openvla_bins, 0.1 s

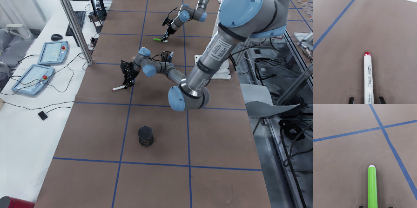R 59 -589 1660, -53 31 79, 32 -79 52, 39. L -231 -138 1359, -52 64 57, -36 -77 53, 38. Camera 1067, -1 -56 -83

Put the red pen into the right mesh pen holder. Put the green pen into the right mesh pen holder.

128 128 128 128 128 127 21 128 128 128 128 128 128 21
